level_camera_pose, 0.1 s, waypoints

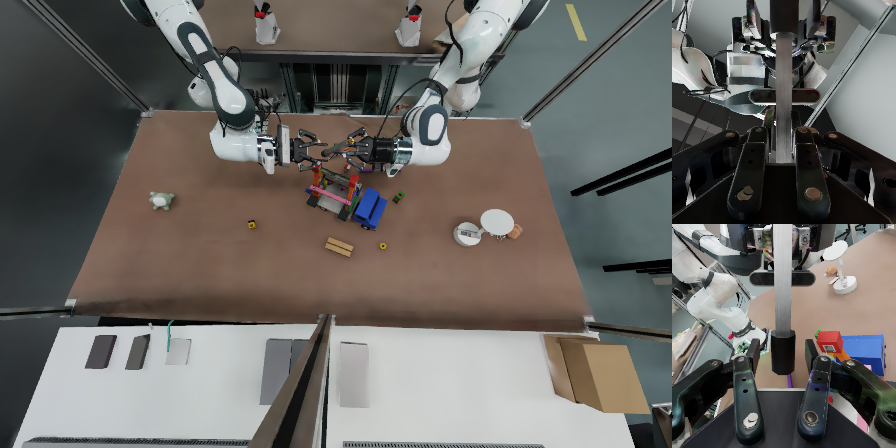R -40 639 477, 94 30 14, -2 48 -88, 48. L 8 563 436, -100 -7 -1, -2 48 -88, 14. Camera 1053, 0 95 31, 100 0 0
R490660369594530514498548412048 L502641359400493499498548412014

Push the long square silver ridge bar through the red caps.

R490660370595529514498549413048 L502641359400493499498549413000
